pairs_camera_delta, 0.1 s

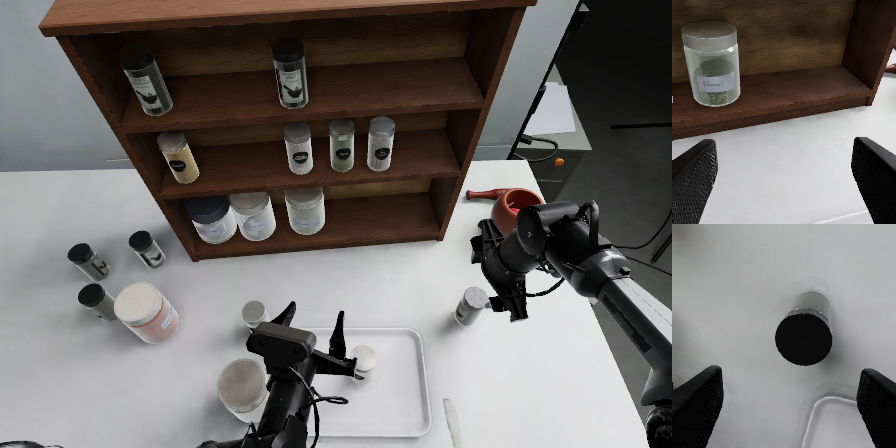R 258 98 687, -1 43 90, 15 89 -42, 74. L -32 146 633, 27 -61 74, 96 16 -22, 74. Camera 778, -2 -58 -81

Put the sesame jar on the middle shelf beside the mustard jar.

R: rotation rx=+0.0 ry=+0.0 rz=+0.1 grip=+1 | L: position x=+24 y=+40 z=+1 rotation rx=-1.4 ry=+3.1 rz=+5.8 grip=+1
